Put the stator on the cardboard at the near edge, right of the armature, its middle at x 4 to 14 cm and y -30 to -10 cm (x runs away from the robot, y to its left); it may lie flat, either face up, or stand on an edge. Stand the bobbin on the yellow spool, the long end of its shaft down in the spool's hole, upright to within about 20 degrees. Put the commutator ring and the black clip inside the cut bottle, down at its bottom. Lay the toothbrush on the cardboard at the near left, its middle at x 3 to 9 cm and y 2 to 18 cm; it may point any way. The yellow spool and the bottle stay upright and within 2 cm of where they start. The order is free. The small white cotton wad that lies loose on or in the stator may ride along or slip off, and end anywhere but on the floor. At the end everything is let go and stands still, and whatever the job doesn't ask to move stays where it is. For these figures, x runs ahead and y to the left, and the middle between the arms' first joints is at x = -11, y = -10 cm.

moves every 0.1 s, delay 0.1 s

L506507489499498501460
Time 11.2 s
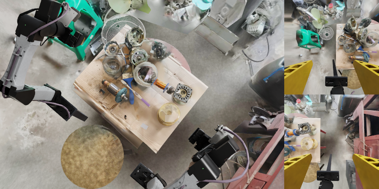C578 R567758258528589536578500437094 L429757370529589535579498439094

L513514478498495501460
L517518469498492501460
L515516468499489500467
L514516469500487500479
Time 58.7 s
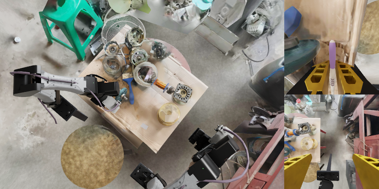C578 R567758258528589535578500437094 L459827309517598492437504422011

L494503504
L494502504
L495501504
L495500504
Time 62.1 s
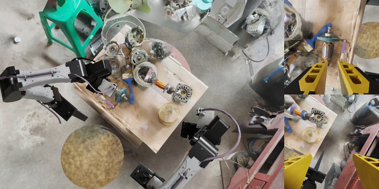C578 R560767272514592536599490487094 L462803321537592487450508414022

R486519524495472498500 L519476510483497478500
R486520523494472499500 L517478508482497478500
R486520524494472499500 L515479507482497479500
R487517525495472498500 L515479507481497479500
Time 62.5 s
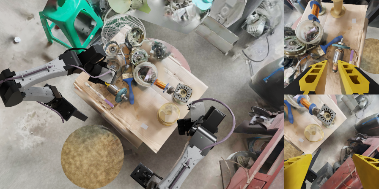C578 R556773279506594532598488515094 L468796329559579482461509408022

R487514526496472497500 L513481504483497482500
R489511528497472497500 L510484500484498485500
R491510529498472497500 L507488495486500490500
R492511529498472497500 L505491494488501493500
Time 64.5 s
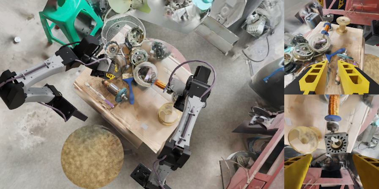C578 R549793310492599513547492588094 L472790334576560475468502405022

R499504507499494499500 L502497496497501499500
R499504506499495499500 L502497496497501499500
R499503504499496499500 L502497496497502499500
R499503503 L502497496497502499500
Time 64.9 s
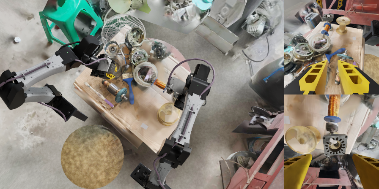C578 R549794311492599512543492590094 L472790334576560475468501405022

R499502502 L503497496497502499500
R499502502 L503497496497502499500
R499502502 L502497496497502499500
R499502502 L502497496498502499500
R499502502 L502498496498501499500
R499502502 L502498497497501499500
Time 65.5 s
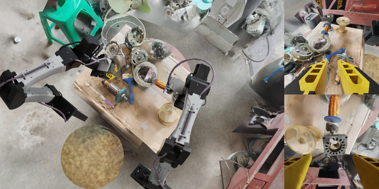C578 R549794311492599512542492590094 L472790333576560475468501405022

L502498497497501499500
L502498496498502499500
L502498496498502499500
L502498496498501499500
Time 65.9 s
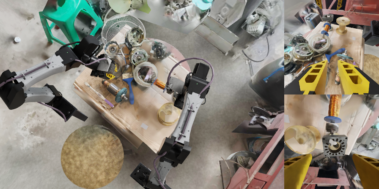C578 R549794312492599511541493591094 L472790333576559475468501405022

L502498497497501499500
L502498497497501499500
L502498496498502499500
L502498496498502499500
L502498496498502499500
L502498496498501499500
L502498496497501499500
L502498497
L502498498
L502498497
L502498497
L502498498
R500509502498500501500 L502498498
R501518504497500502500 L502498498
R501518503497500502500 L502498497
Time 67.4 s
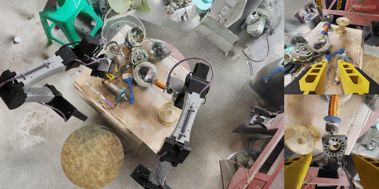C578 R549795312492599510541494591094 L472790333576559475468500405022

R500518503497500502500 L502498497
R500516503 L502498497
R500517504498500502500 L502498498
R500517503497500502500 L502498498
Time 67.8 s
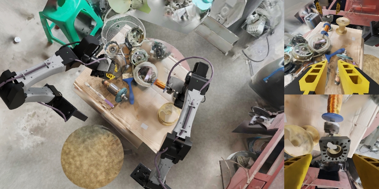C578 R549800313490599507541497591094 L472790333576559474468500405022

R499517501497500502500 L502499498
R499510502 L502499499
R499507502 L502499499
R500509503500500501500 L502499499
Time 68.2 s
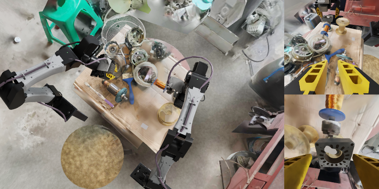C578 R549805313489599504541501591094 L472790333577559474468500405022

R499511502 L502499499
R499511500498500502500 L502499499
R499509501 L502499499
R499507501
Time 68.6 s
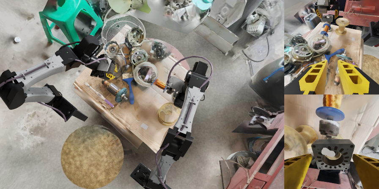C578 R549807314489599503541501591094 L472790333577559474468500405022

R499504501
R499502501
R499502501
R499502501
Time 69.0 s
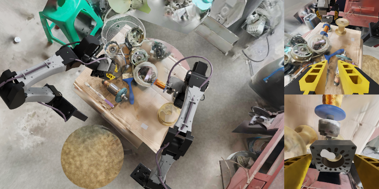C578 R549807314489599503541502591094 L472790333577558473468499405022

R499502501
hold
R498502499
R499502499
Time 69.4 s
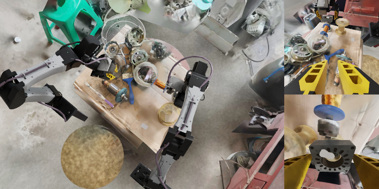C578 R550807314489599503541502591094 L472790333577558473468499405022

R498502499
R498502499
R498502499
R498502499
R498502499
R498502499
R498502499
R498502498
R499502498
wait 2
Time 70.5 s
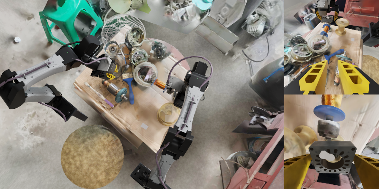C578 R549808314488599503541502591094 L472790333577558473468499405022

hold
R500500499500500500460
R500500499500500500460
R500499499499500500460
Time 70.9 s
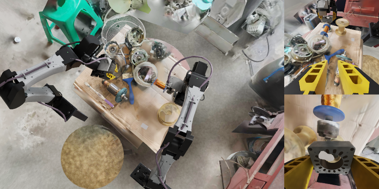C578 R549808314488599503541502591073 L472790333577558473468499405022

R500499498499500500460
R500499499500500500460
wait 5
R500487499502500499490
R500475498505500498490
R500456499510500497490
R499438499515500495490
R486427493516501494490
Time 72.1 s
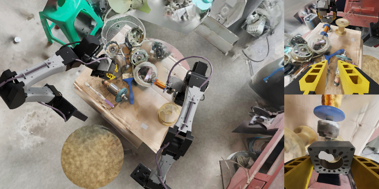C578 R549807314488599504541501591073 L472790333577558473468499405022

R473422488516503493490
R462440483511504494490
R458461481505506496490
R461478479501507497490
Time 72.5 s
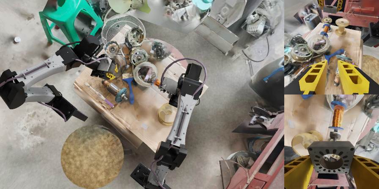C578 R537791310492599513539491591073 L472790333577558473468499405022

R479483486501508496490
R480482486502508495490
R477480485503509495490
R469481482503508495490
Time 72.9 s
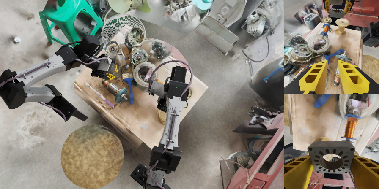C578 R529794305493600506542498591073 L472790333577558473468499405022

R478478489505507496490
R479483490505508496490
R477488488505508496490
R472492484503509495490
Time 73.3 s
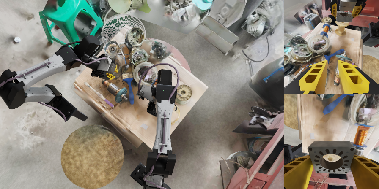C578 R519794300494600502545500589073 L472790333577558473468499405022

R479487490505507496490
R481490492505508497490
R479494491505508497490
R474498486504508496490
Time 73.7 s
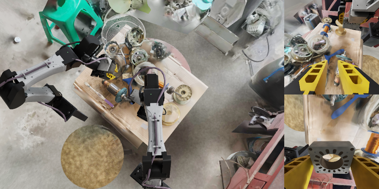C578 R509798295497600499548503588073 L472790333577558473468499405022

R480493491505507497490
R482494492505508498490
R480498493506508498490
R476503490504508497490
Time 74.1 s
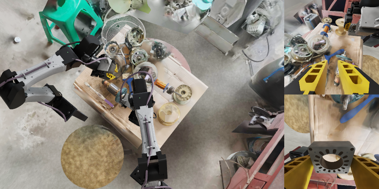C578 R501803290498600495550505586073 L472790333577558473468499405022

R476511491504507498490
R482516495505507498490
R489516497505507498490
R494517499504506498490
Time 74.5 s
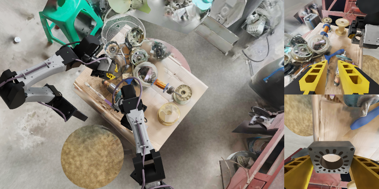C578 R492812286500600494553505585073 L472790333577558473468499405022

R498518504505504498490
R501518505504504498490
R502514504503503498490
R502512504502502498490
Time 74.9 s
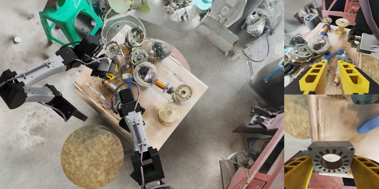C578 R491820285499600496555504584073 L472790333577558473468499405022

R502510505503502498490
R502508506503502498490
R502506505502502498490
R502503505503502498490
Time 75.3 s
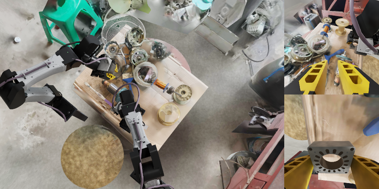C578 R491825285499600496555504583073 L472790333577558473468499405022

R501503506503502498490
R502503506503501498490
R502503506503501498490
R502502506503501498490
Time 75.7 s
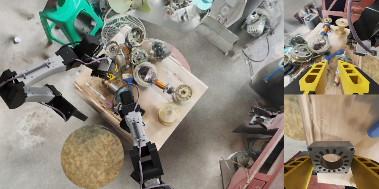C578 R491828285499600496555504583073 L472790333577558473468499405022

R502501506503502498490
R501499507503501498490
R502497506503501498490
R502496506503501498490
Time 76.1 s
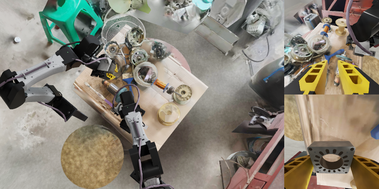C578 R491829285499600496555504583073 L472790333577558473468499405022

R502496506503501498490
R502496506503502498490
R502496506503502498490
R502496506503501498490
R502496506503501498490
R502496506503501498490
R502496506503501498490
R502496506503502498490
R501496506503501498490
R501496506503501498490
R501496506503501499490
R501497506502501499490
R501496506502501499490
R501496506503501499490
R501496506503501498490
R502496506503501498490
R501496506502501499490
R501496506
R501496506502501499490
R501496506503501498490
R502496506503501498490
R502496506502501499490
R501496506502501499521
R501496506502501499521
R502496506503502498518
R502497506503502498500
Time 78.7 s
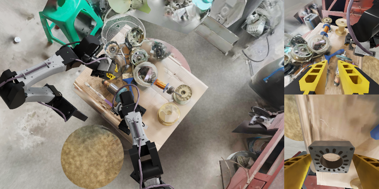C578 R490829285499600496555504583093 L472790333577558473468499405022

R502497506502501499500
R501497506
R501482506
R502468506502501498500
R504447513505501498500
R504432521509501499500
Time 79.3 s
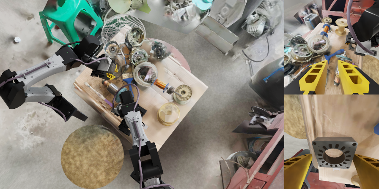C578 R491826283501600491556507583093 L472790333577558473468499405022

R515430534512500497500
R525436543514499495500
R535454545513499492500
R538469541510498491500
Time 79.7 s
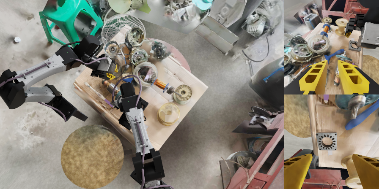C578 R494807291502600499556500583093 L472790333577558473468499405022

R537481537507497490500
R537486535506496489500
R537484536506496489500
R538482535506497489500
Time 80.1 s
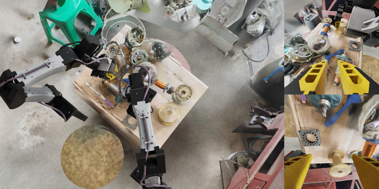C578 R504801302509599506554490583093 L472790333577558473468499405022

R538482535506497489500
R536484532506497489500
R532485529505497490500
R528487524504498491500
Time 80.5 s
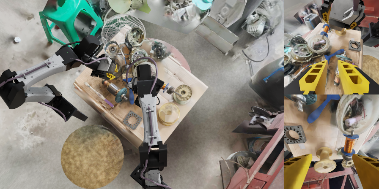C578 R513797312516598512551481584093 L472790333577558473468499405022

R521489517503499493500
R519490513503499494500
R518490513503499495500
R518491512502500495500
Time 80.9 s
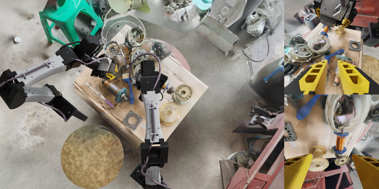C578 R518796317520597515548477584093 L472790333577558473468499405022

R517492512502500495500
R516493511502500495500
R514492510502500495500
R515492510502501495500
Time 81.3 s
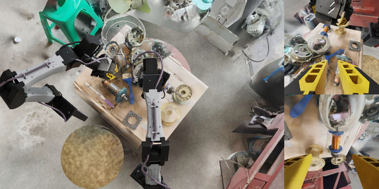C578 R521795320522596517547475585093 L472790333577558473468499405022

R515492510502501495500
R514493508502501496500
R512494506501501496500
R510494504501501497500
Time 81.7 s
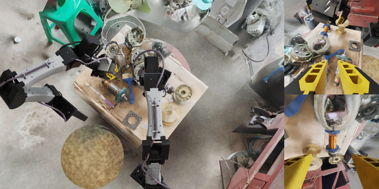C578 R522794321523596518546473584093 L472790333577558473468499405022

R509494504501501497500
R509495504501501497500
R509495504501501497500
R509495504501501497500
R509495504501501497500
R509495504501501497500
